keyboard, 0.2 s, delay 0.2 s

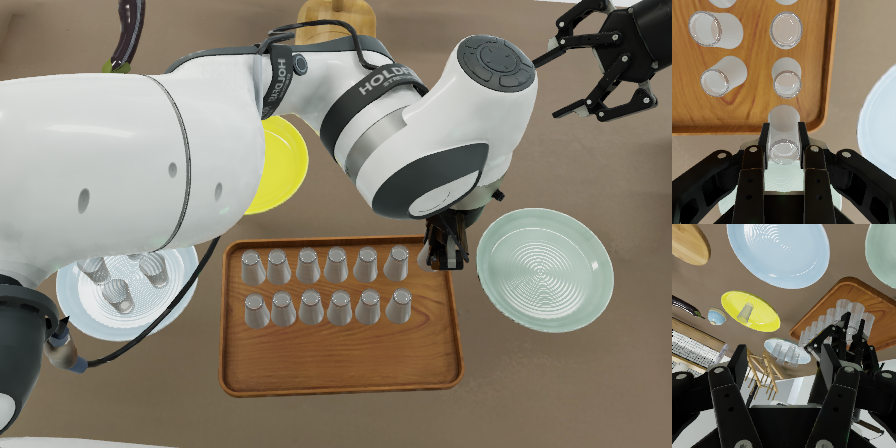R 262 613 525, -71 71 -2, 36 34 -87, 62. L 144 775 397, 0 100 0, -4 0 100, 27. Camera 850, 2 87 49, 100 -2 0

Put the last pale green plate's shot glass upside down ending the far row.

R> x1 L> a3 f3 w1 x27
